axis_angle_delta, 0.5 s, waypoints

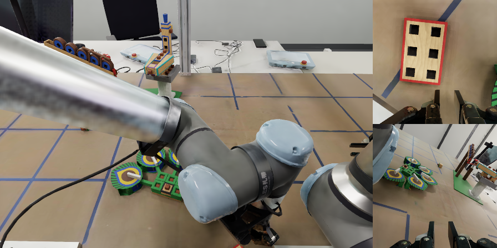R 295 -458 178, 30 91 -30, 87 -12 48, 20. L 137 -157 59, -3 4 -100, 79 61 0, 20. Camera -67 -31 587, 74 2 -67, 2 -100 -1

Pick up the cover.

right gripper: 2.1
left position: -3.9 -1.2 -1.5; rotation: -0.41 -0.26 -0.88 5.5; gripper: 2.0
